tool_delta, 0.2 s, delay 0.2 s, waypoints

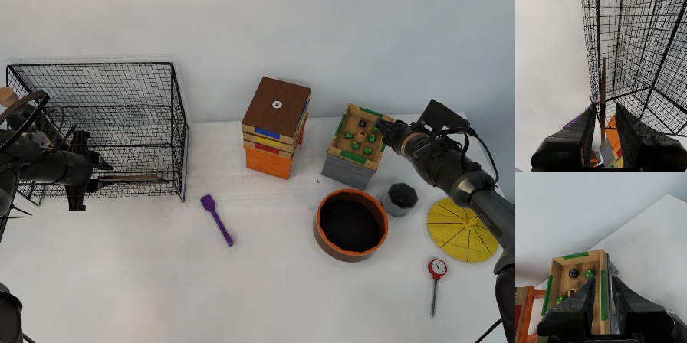R 300 632 461, 6 69 72, 85 34 -40, 21. L -303 620 350, 27 89 36, -1 -38 93, 23. Camera 792, 0 87 50, 100 0 0

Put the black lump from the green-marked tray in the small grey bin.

R529487509490494481506 L499499500500500500501
